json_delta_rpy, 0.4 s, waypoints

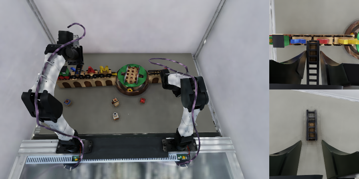R 350 -379 50, 17 -85 -50, -98 -20 2, 51. L 433 285 257, 65 2 -76, 5 -100 2, 32. Camera -184 -23 902, 54 -2 -84, -2 -100 2

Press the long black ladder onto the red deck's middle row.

{"right": {"position": {"x": 0.0, "y": -0.1, "z": 0.1}, "grip": 0.61}, "left": {"position": {"x": 46.1, "y": -126.8, "z": -5.4}, "rotation": {"roll": -0.2, "pitch": -2.9, "yaw": -3.0}, "grip": 0.00}}
